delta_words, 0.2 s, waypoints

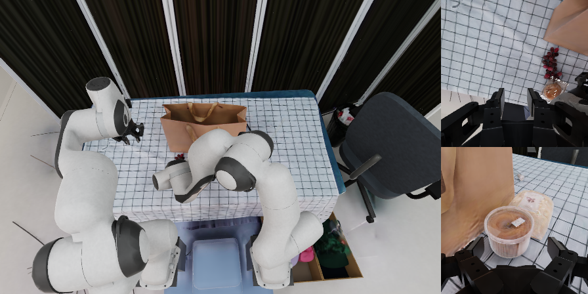R -30 1156 522, 73 50 46, 54 -3 -84, 85. L -355 877 512, 0 100 0, 96 0 28, 32. Camera 1227, 0 88 48, 100 0 0

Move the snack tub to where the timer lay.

R left 7 down 6 away 7 tipaway 3 ccw 1 tipright 1 open 1 L right 0 open 1
